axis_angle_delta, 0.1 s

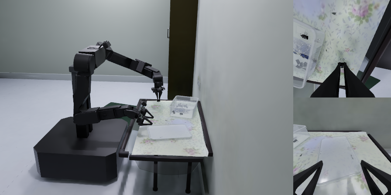R 438 -217 105, 93 1 -37, 2 -100 1, 99. L 456 157 117, 7 -10 -99, -97 -22 -4, 9. Camera 598 -1754 828, -12 93 -34, 99 12 0

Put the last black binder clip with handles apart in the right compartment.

right position: -0.1 0.0 -0.3
left position: 3.3 -0.1 1.8; rotation: 0.52 -0.28 -0.81 3.1; gripper: 0.3
